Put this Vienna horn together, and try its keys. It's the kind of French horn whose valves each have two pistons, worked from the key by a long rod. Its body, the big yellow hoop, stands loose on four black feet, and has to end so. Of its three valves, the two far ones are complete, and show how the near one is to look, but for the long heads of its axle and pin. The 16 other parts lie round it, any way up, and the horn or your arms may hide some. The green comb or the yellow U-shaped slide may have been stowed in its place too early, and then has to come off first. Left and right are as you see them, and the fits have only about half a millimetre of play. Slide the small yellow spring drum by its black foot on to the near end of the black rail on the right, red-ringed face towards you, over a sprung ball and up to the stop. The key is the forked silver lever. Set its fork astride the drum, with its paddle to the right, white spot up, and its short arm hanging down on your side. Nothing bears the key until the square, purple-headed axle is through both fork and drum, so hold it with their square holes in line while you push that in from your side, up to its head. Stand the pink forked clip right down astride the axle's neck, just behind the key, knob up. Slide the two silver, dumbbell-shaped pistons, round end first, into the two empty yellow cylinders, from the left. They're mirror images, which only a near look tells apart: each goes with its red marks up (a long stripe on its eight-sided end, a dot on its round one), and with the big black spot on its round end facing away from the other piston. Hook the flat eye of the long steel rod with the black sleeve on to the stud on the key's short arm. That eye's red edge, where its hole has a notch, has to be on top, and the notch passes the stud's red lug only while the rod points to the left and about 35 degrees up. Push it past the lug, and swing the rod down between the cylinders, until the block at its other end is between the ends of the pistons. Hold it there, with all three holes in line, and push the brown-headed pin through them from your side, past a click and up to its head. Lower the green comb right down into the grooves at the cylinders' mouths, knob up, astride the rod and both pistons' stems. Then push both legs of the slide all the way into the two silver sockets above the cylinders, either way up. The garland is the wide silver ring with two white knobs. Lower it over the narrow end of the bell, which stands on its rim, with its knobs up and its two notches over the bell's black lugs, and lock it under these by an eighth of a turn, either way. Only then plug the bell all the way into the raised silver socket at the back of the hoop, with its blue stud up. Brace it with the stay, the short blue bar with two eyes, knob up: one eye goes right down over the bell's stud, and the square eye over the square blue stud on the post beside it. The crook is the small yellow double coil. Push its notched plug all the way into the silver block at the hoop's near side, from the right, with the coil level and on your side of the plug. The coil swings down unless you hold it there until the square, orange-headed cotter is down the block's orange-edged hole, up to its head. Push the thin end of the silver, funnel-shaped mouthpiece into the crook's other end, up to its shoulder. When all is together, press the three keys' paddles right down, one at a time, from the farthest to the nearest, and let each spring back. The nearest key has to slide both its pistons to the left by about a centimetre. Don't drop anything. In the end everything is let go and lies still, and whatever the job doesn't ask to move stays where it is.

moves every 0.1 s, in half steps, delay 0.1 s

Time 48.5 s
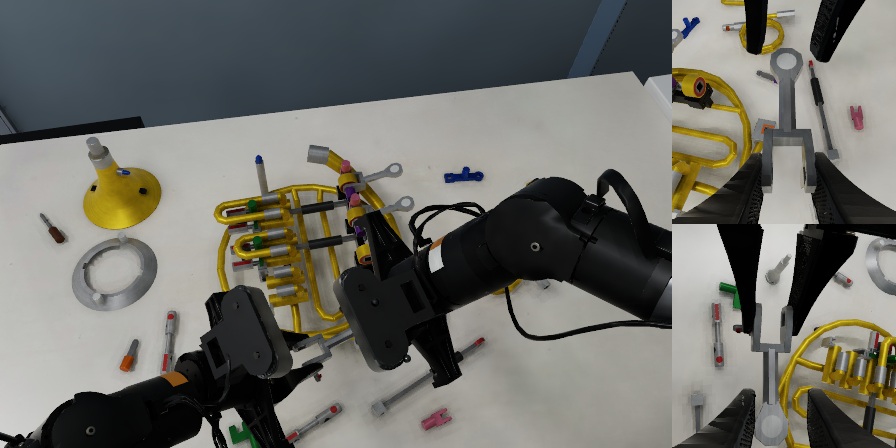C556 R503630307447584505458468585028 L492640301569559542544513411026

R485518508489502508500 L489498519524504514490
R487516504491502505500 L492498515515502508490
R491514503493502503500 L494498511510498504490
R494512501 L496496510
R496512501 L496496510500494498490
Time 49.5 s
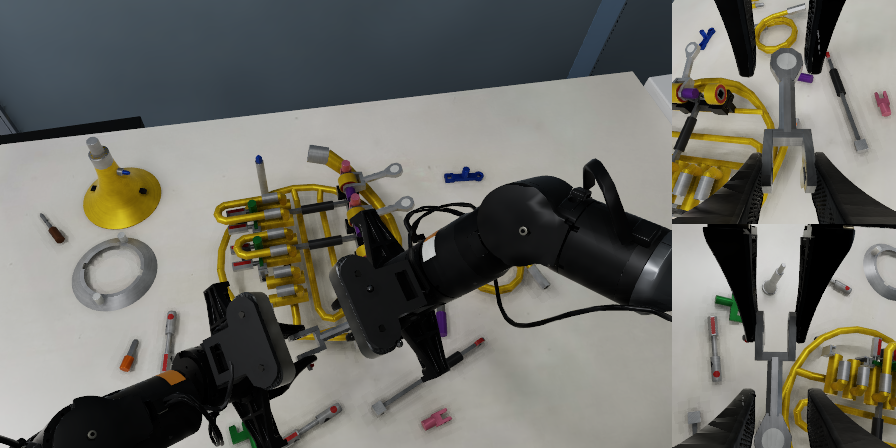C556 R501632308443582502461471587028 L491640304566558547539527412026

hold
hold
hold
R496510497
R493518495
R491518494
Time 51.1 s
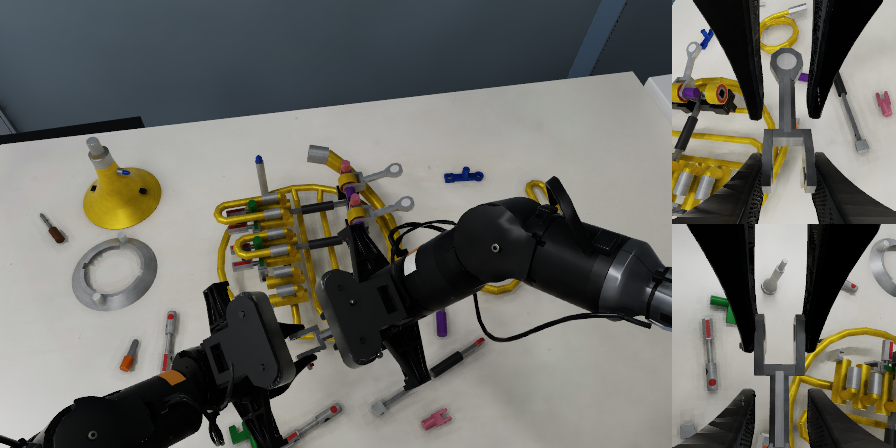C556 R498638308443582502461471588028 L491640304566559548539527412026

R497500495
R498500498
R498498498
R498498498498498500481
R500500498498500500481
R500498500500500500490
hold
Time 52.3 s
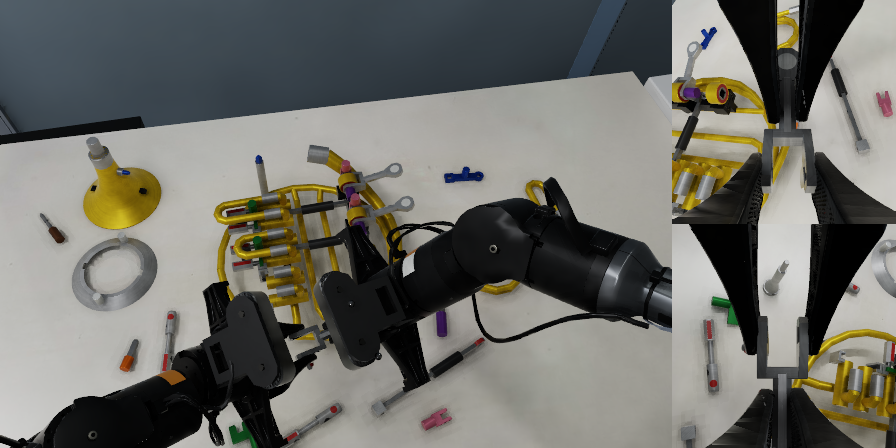C556 R498638308444583501461472588009 L491640304566558548540527412026

hold
hold
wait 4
L500500500500500500514
L500500500500500500514
L500500500500500500512
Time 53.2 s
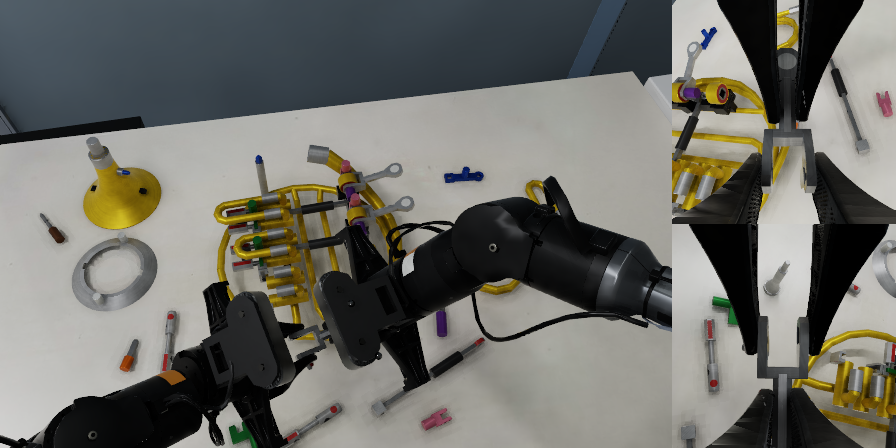C556 R498638307444583501460472587009 L491640304566558548540527412033

hold
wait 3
L495496495
L487490492
L476482484
L469478479
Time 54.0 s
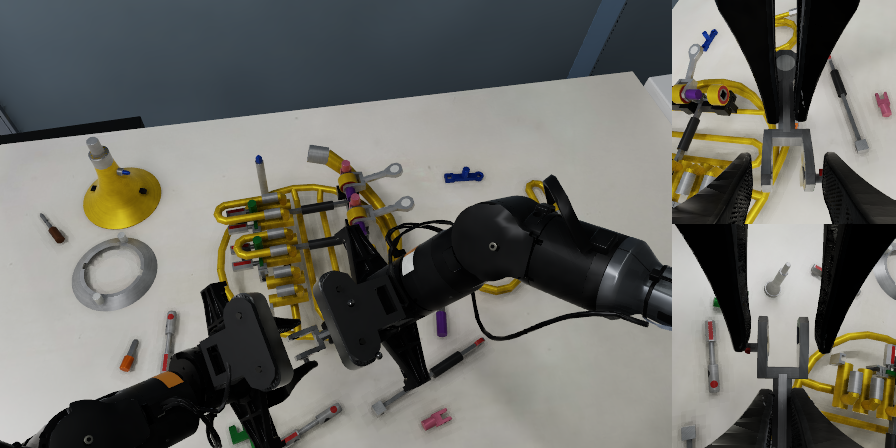C556 R498638307444583501460472587010 L490639303566558548539528412039

L476484484
L487494490
L497500495
hold
hold
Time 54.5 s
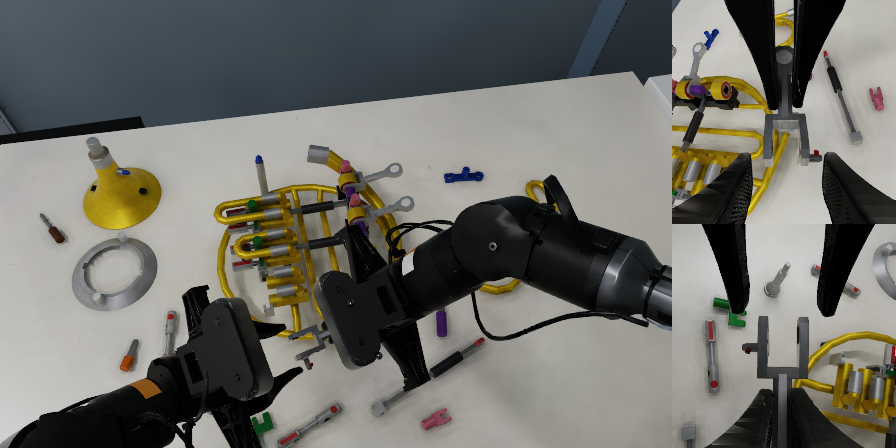C556 R498638307444583501460472587010 L487636301566558548539528412039

R512486498500504500491
R523470497500508502491
R533466507502524502491
R542472519504536501491
R552482541508554503491
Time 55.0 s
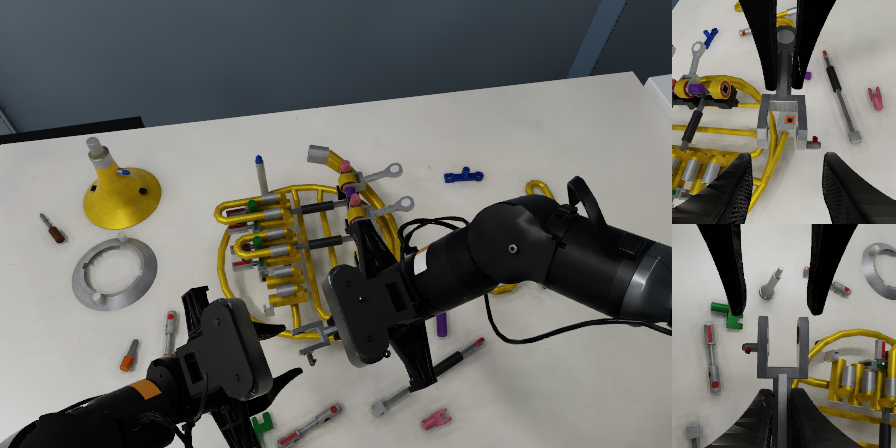C556 R500634307442581505466471590010 L487636300566558547539527412039

R557482560513566508491
R563476577516574517491 L511480510502498502505
R568468586517578523491 L521462520505498507505
R571460590519576533491 L538460526497494506500
R573452590520576540491 L552472530487492504500
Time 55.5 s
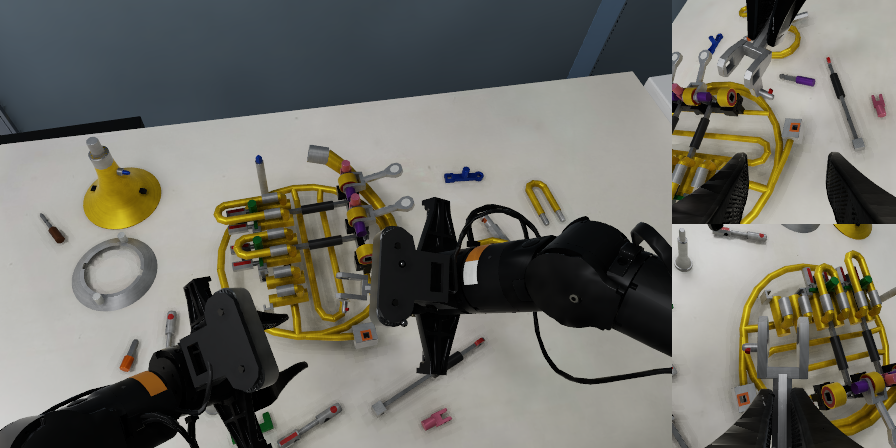C556 R512631318446576536512465593010 L489632302565559548539529413044

R574446584523570548491 L562488530480488501500
R575440579524564554491 L566498529476484500500
R582436570525556561491 L569510527473480502500
R589434565526552565491 L571516527471476502500
R606440559529550561491 L572522530476472500500
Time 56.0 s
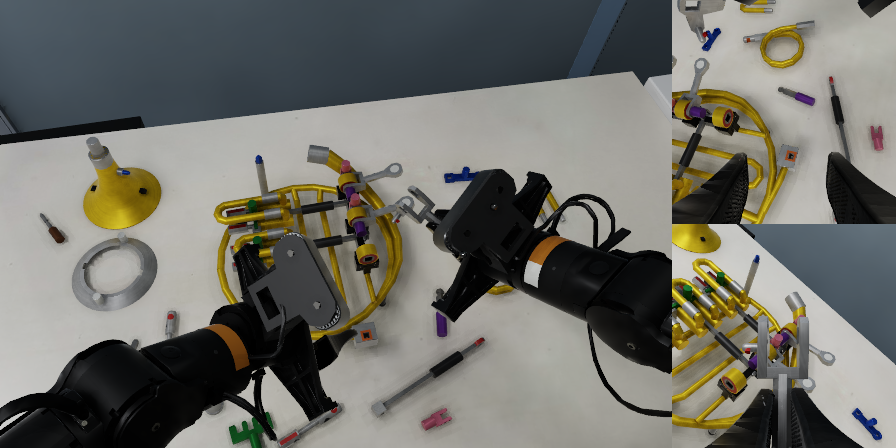C556 R528623334450551570565468569010 L501629308559566546548517414044

R623444558531550558491 L574524530478468501500
R625458544527544549491 L578528530480464499500
R617470530522536538491 L580532533484462498500
R597492513512524526491 L582536531488458496500
R585512503505518519491 L584540529491454493500
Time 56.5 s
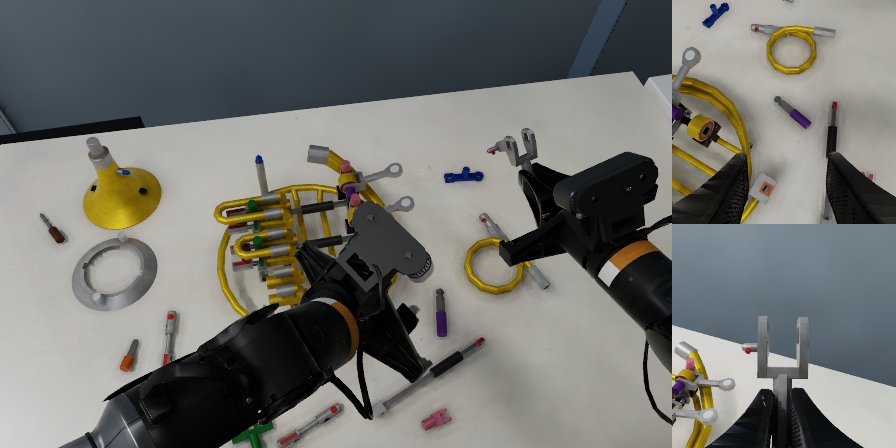C556 R553617344466524591592488537010 L517633315548573549568505427044

R576534494494514515491 L585546525496450489500
R573548489486512510491 L586550522500448488500
R575562483479512507491 L582564517504446486500
R578576480473514504491 L581572513507444483500
R582580478470516499491 L560600507506440487500
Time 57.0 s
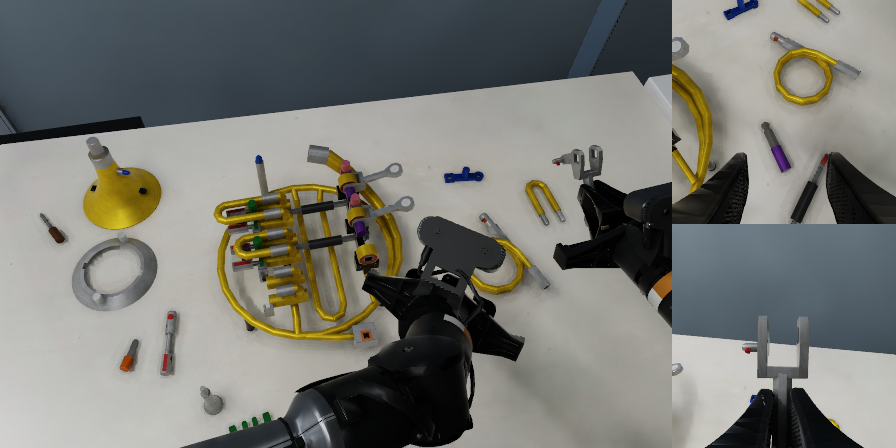C556 R571625343477526594597498524010 L534643320533571563590497456044

R584576479468518495491 L538622504506438491500
R557550487478512497491 L496628499497448504500
R526528492488504498491 L462624496490458515500
R505510497 L464602509491476517500
R500504498 L479586519494488511500
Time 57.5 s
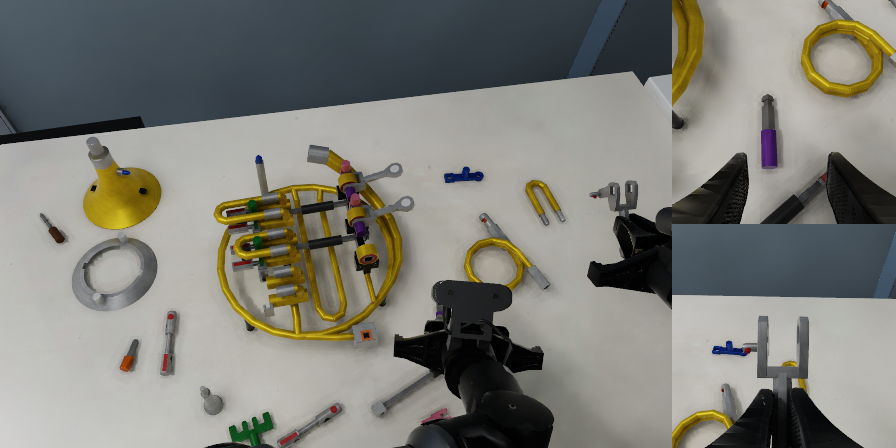C556 R583635340487540591599499515010 L538667321509570571599496491044

R500506498 L491556517497496506500
R502506498 L496532510
R500504500 L501512504
L504506501
L504506501
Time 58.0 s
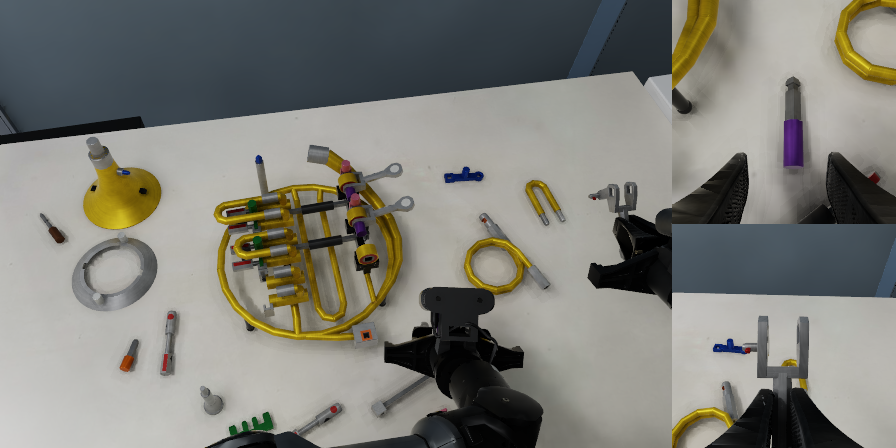C556 R583635340486540591599499515010 L535675323503572569600499496044

L504506501
L502506500
L502506498
hold
hold
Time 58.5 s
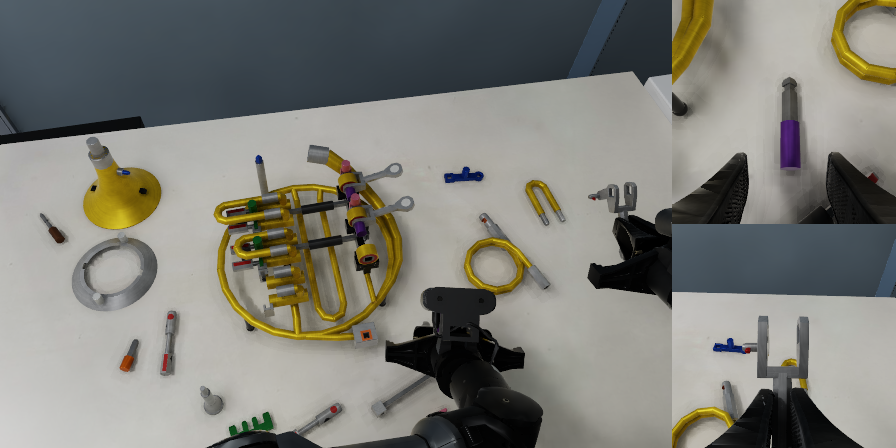C556 R583635340486540590599499515010 L535675323504572569600499495044

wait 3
L502510502
L501522504
L503528507498500502500
L503528509
L501520508
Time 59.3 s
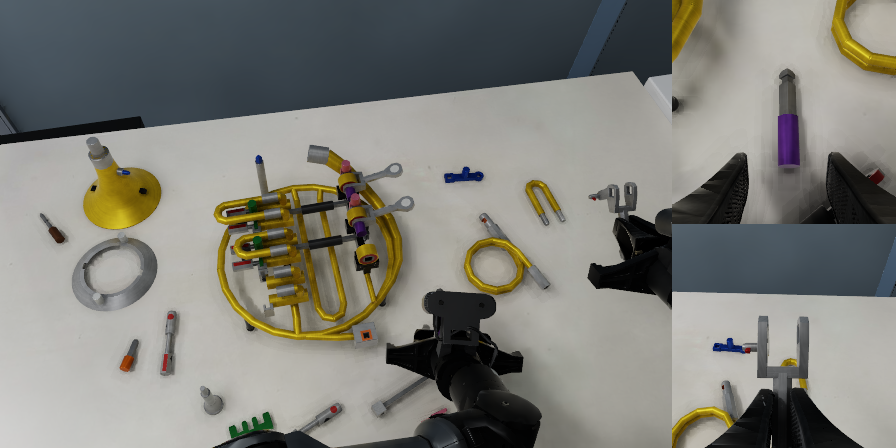C556 R583636340487540590599499515010 L536679323504572569600501494044

L502514510
L502510512
L501510516
L500506514
L500508514500500498485
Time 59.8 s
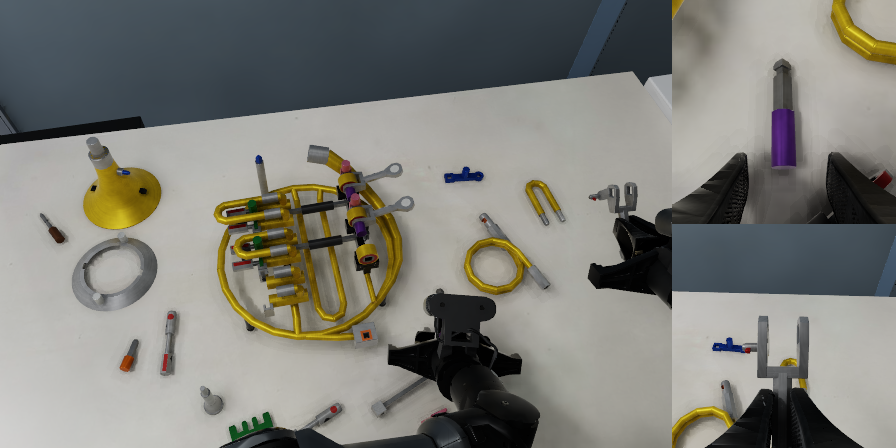C556 R583636340487541590599499515010 L537682324504573569600501493044

L500510514500500498485
L498508512500498498492
L496504510
L497502506
L497502506
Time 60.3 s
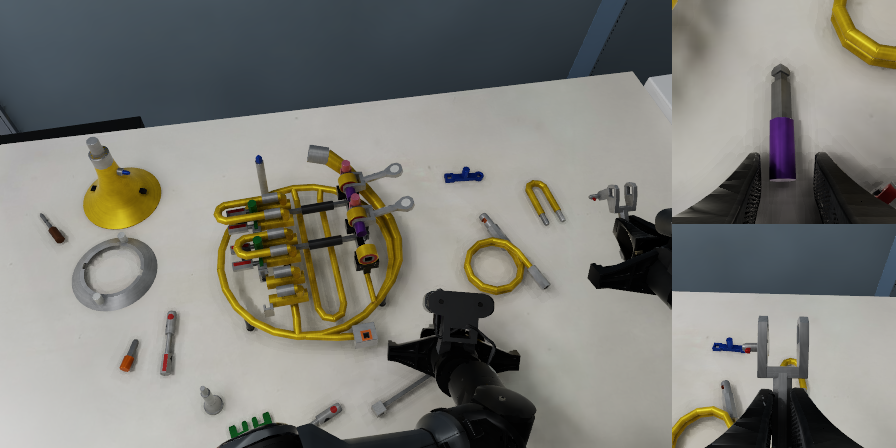C556 R583636340487541590599499515010 L537684326504572569600501493029

L497502506
L497502504
L497500504
hold
L498500502498500500482
L498500500498500500482
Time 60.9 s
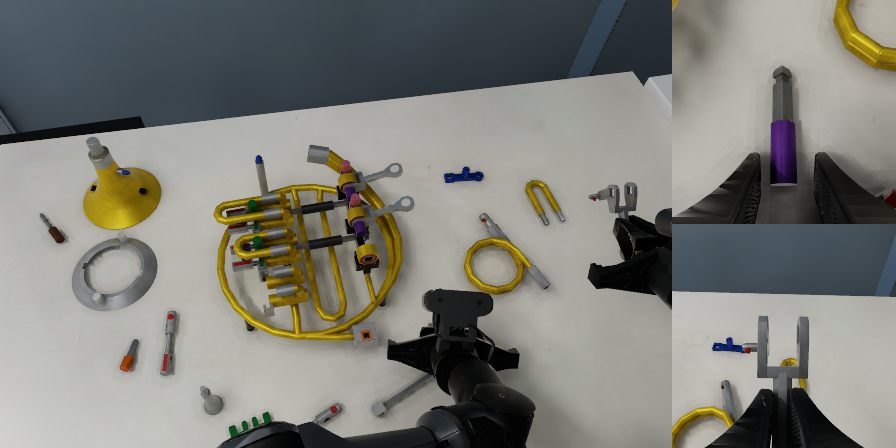C556 R583636340487541590599499515010 L537684327504572569600501493025

L498500500500500500491
L500500498
hold
hold
L500500498500500500486
L500500498500500500486
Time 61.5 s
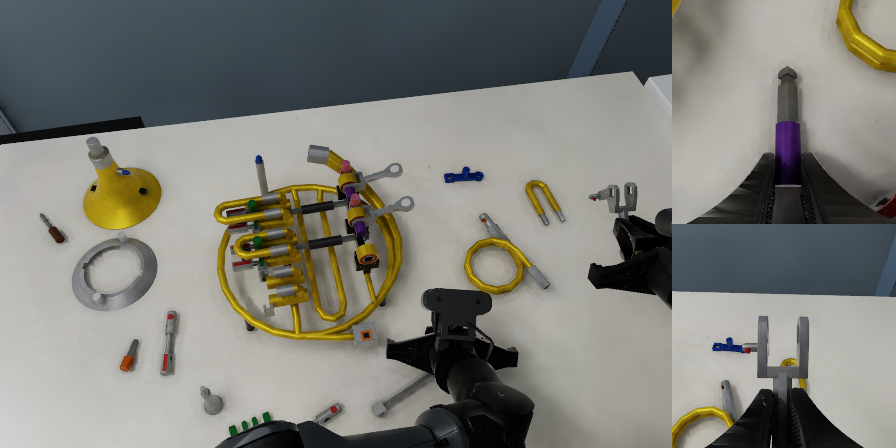C556 R583636340487541590599499515010 L536684327504572569600501494014

L500498500500500500487
L498500500
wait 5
R516492513502504490491 L498476500
R530484525505508483491 L498450500
R555474547507512467491 L465430501487508504490
R573466562507516457491 L435416504478514509490
